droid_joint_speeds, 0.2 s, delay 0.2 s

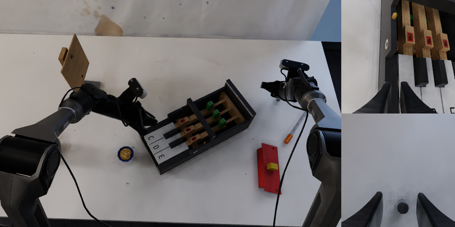R joints -11 125 -85 -9 26 16, 517 -361 48, 48 -13 -87, -26 -96 0, 35. L joints -13 112 -69 -60 53 83, 368 78 104, 8 -70 -71, -83 -45 34, 10. Camera -7 6 875, 46 2 -89, 3 -100 0

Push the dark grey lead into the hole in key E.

[0.00, 0.00, 0.00, 0.00, 0.00, 0.00, 0.66, -0.59, -0.06, -0.17, 0.75, -0.32, -0.98, 0.79]
